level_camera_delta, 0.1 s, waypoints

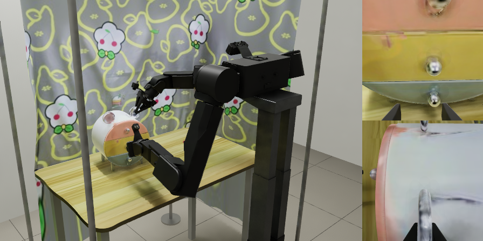R -213 612 1809, -60 72 -36, -52 -1 85, 10. L -226 736 1654, -50 36 79, 85 2 53, 32. Camera 878, 0 34 94, 100 0 0

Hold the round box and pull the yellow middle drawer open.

R501503497500499499495 L499499515502499499502
